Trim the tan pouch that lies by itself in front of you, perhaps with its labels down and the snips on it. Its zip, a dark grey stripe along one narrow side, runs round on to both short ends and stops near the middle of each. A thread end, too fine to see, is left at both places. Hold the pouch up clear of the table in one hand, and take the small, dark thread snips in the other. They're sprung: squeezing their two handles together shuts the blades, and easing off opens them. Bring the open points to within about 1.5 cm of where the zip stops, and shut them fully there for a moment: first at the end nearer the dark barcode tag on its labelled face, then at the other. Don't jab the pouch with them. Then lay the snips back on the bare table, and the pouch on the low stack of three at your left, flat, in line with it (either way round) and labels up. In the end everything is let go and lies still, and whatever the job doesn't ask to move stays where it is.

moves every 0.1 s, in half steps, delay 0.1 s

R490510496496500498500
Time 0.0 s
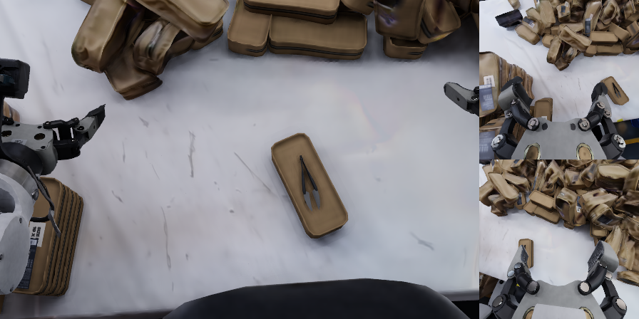C575 R580679328470556577594503534121e623679215 L439671316508558581600499491120e400685212

R478520489492500496500
R459536480484496493500
R447546476480496491500
R453540480484496491500
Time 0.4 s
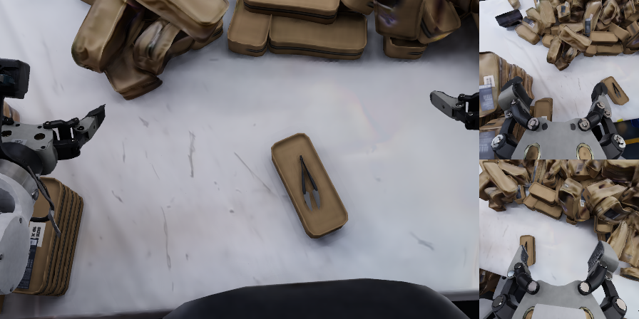C575 R574685325473565571594503534121e624677218 L439671316508558581600499491120e400685212

R453540480484496493500e519468525
R451546478482498491500e519464533
R449546476480496489500
R447546474480494491500
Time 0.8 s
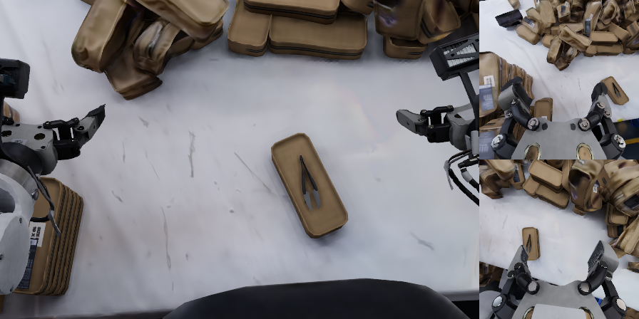C575 R565695321476575562594501534121e626673224 L439671316508558581600499491120e400685212

R445544478482496493500
R445546478480496493500e490490548
R445546478480496493500e490486552
R453546478480496489500
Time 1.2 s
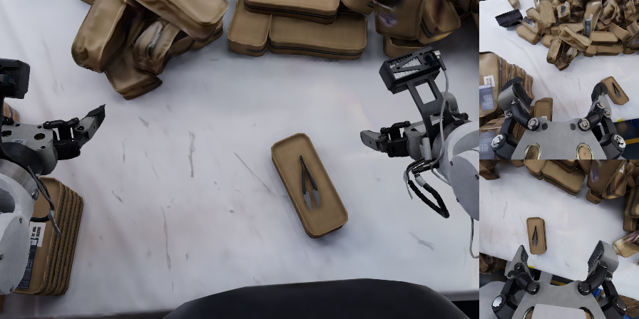C575 R554704316479584551593502536121e622674233 L439671316508558581600499491120e400685212

R449546476482496491500
R445546476482496493500
R445548476480498493500e472496553
R447546478480498493500e479478557
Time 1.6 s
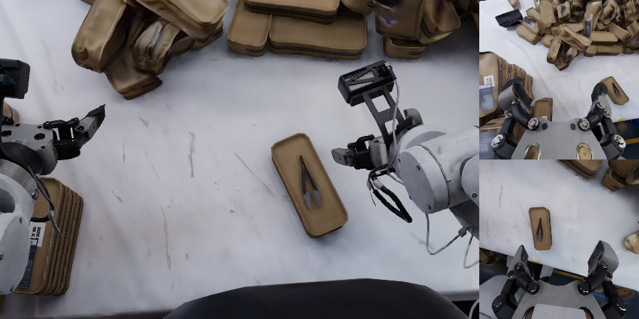C575 R544713311483591538593502537121e616675242 L439671316508558581600499491120e400685212

R457548482482496489500
R459556482480496489500
R463556480480496491500
R471558485480496491500
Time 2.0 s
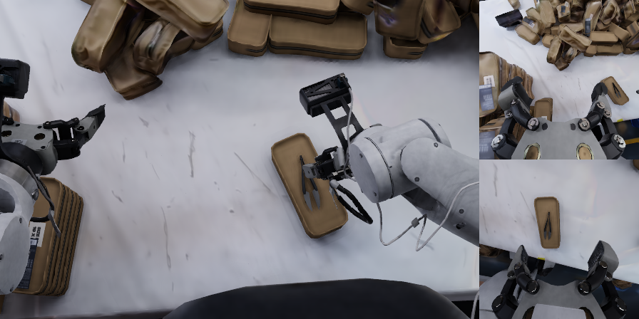C575 R536724307489596525592501538121e610673252 L439671316508558581600499491120e400685212

R477566487480498491500
R479566487480498491500
R481560485482498493500e469494529
R484550489486498493500e475488527
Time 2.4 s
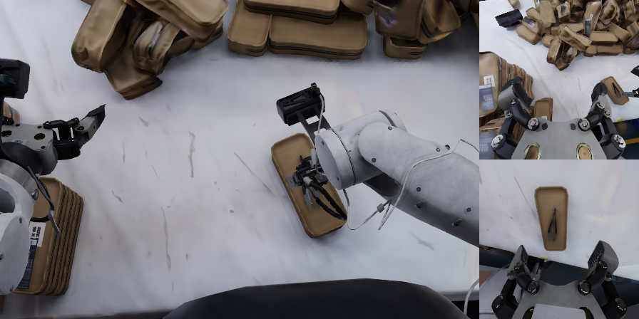C575 R531736304493599512592502539121e604673257 L439671316508558581600499491120e400685212

R492540496490498494500
R492532496492498496500
R494528496492498496500
R494522494494498496500e489480520
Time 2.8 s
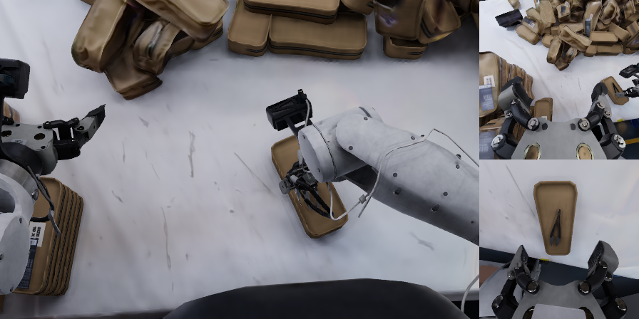C575 R529743304496600506592501540121e600672261 L439671316508558581600499491120e400685212

R494518492494500498500e495474522
R502514500
R500514500496500496500
R496516496494498496500e487486515
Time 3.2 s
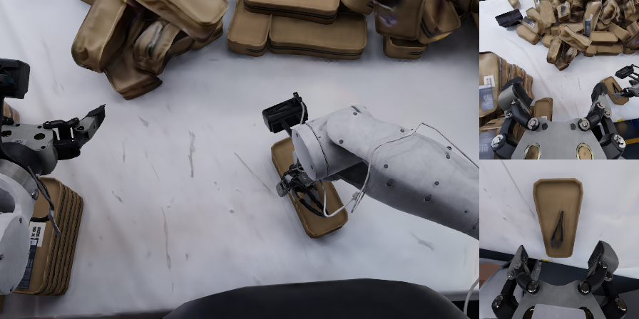C575 R529746303498600503592501540121e598670264 L439671316508558581600499491120e400685212

R494516496e489482518
R500512500
R500506498
R500504498
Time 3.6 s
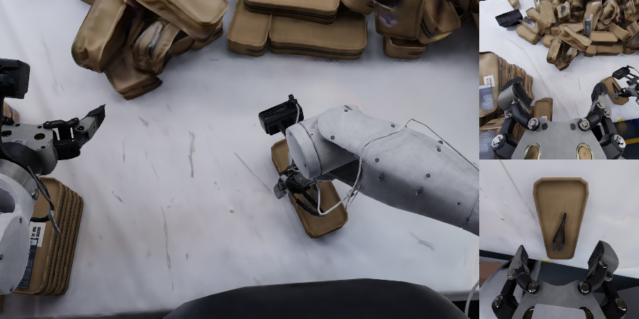C575 R528748303498600501592501540121e597668266 L439671316508558581600499491120e400685212

hold
hold
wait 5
R502510500
R502520500498502500500
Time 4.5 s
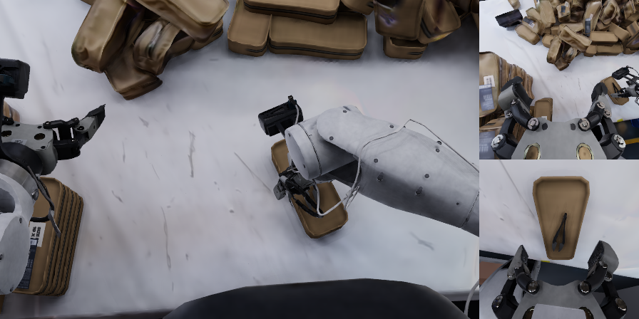C575 R528748303499600502591501540121e596668266 L439671316508558581600499491120e400685212

R504530496
R502532494e494498504
R502528494e496494506
R504520500
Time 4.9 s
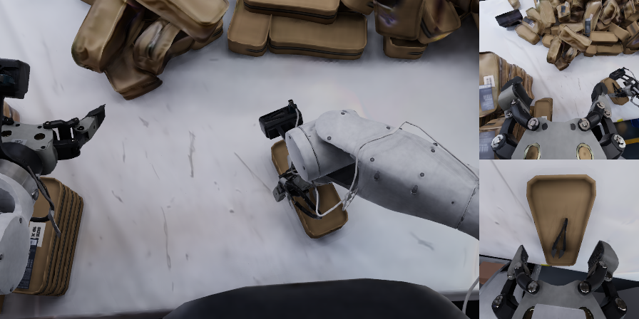C575 R528754302499600500592501540121e596669266 L439671316508558581600499491120e400685212

R502516502
R500510498
R502512496
R500514498
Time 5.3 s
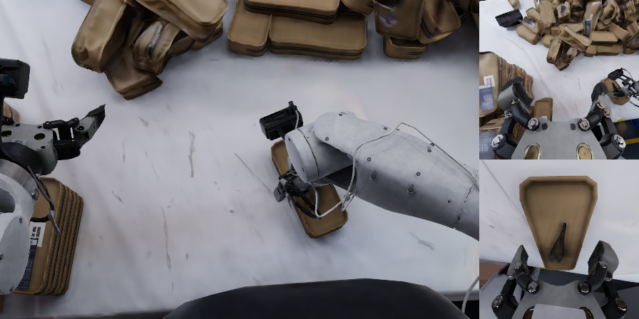C575 R529756303499600501592501540121e595669266 L439671316508558581600499491120e400685212

R500516496e494496506
R500514496e496494506
R504506500
hold
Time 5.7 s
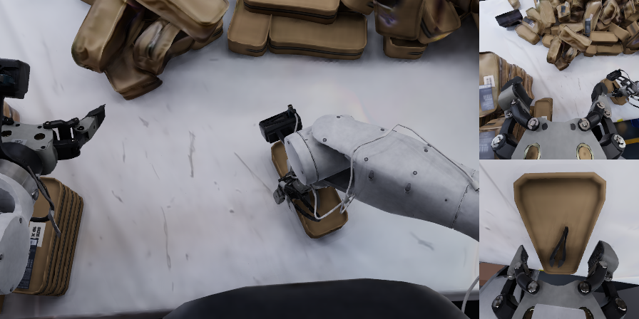C575 R529759302499600500592501540121e594669266 L439671316508558581600499491120e400685212

hold
hold
R500500500500500500460
R500500500500500500460
R500500500500500500460
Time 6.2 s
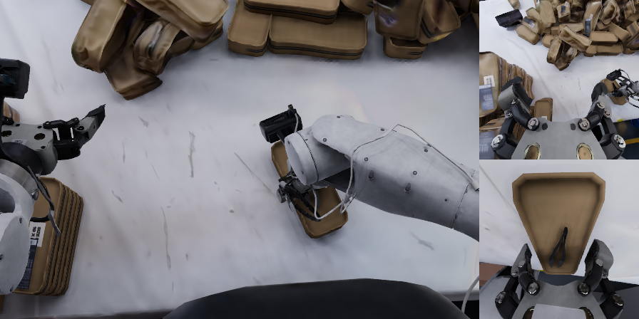C575 R529759302499600500592501540089e594669266 L439671316508558581600499491120e400685212

R500500500498500500460
R500500500498500500460
R500500500500500500460
R500500500500500500460
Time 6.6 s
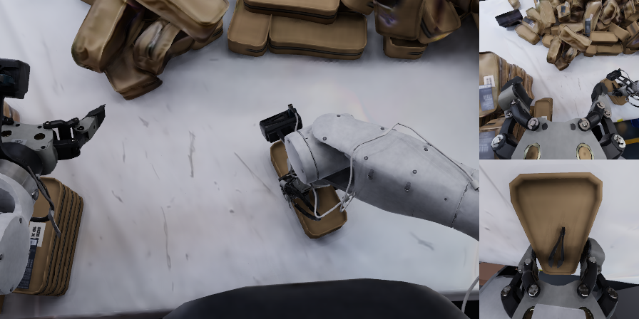C575 R529759302499600500592501540085e594669267 L439671316508558581600499491120e400685212

R500488500
R498474500500498500490
R494460500500488500490
R492456498500482500490
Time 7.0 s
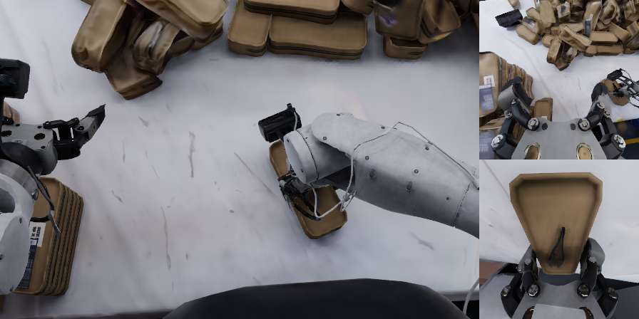C575 R528755302499600499590502543085e595667267 L439671316508558581600499491120e400685212

R486470495502472500490
R484484493502464500490
R481492487500462498490e485474519
R476492489500462498490e481470521
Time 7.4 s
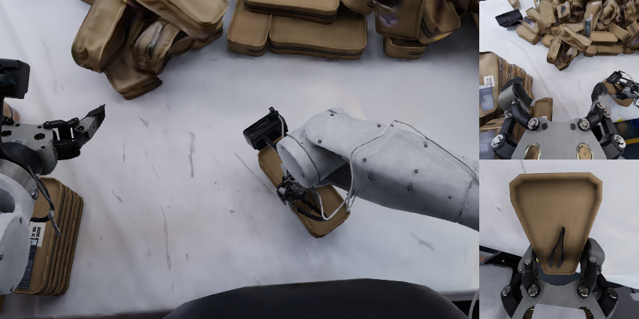C575 R525751299499600499578501563085e594663270 L439671316508558581600499491120e400685212

R476490493502462500490
R478490493500462500490
R478492491500462500490
R478492491500462500490
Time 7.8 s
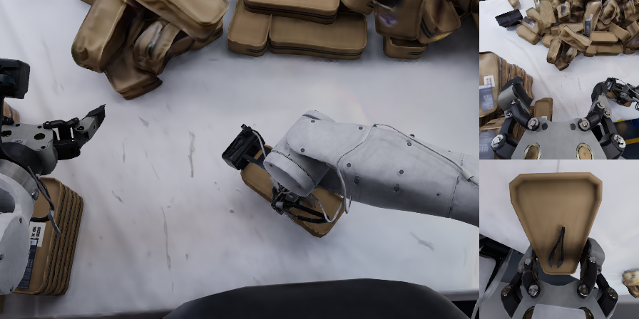C575 R520749297499600499557502582085e590659273 L439671316508558581600499491120e400685212

R478492491500462500490
R478492491502462498490e479474517
R478492489502462498490e477470517
R478492491502462500490
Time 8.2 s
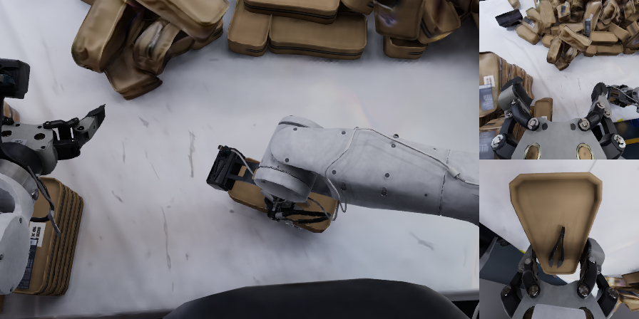C575 R517748294499600499531501595085e586656275 L439671316508558581600499491120e400685212

R478492491500462500490
R478492491500462500490
R476494493502462500490
R478496491502462500490
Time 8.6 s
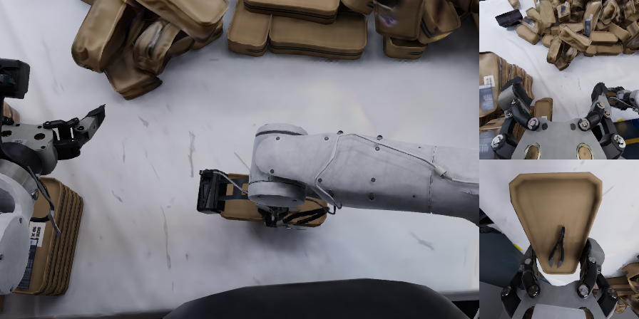C575 R513747292499600499503501600085e582653277 L439671316508558581600499491120e400685212

R478500489500462500490e475482511
R478502491500462500490e474482509
R480504495502462498490
R480506493502464498490
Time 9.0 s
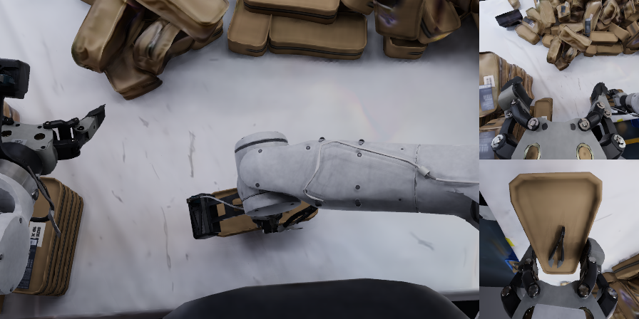C575 R509748290500600499475501597085e578651279 L439671316508558581600499491120e400685212

R478506491500464500490
R478506493500462500490
R478506495502462500490
R478508493502462500490
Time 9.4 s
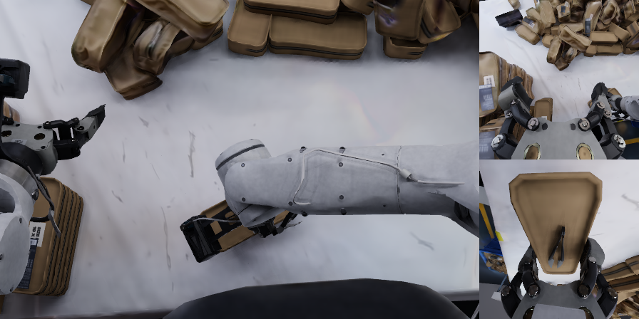C575 R505749288500600499449501586085e573651279 L439671316508558581600499491120e400685212

R480508491500464500490
R480508491500464500490
R484518495500474500490
R490524496500484500490
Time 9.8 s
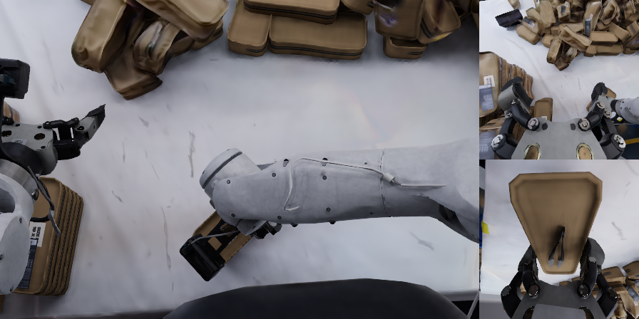C575 R501751287500600499429501571085e569651279 L439671316508558581600499491120e400685212

R496524496500488498490
R496518496500492498490
R496516498
R498514500
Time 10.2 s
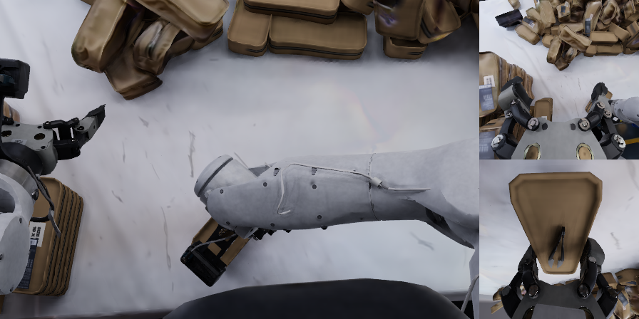C575 R500755286501600499425501566085e566653279 L439671316508558581600499491120e400685212

R500514500e488490503
R500514500e486486503
R502512504502498500490
R502506504
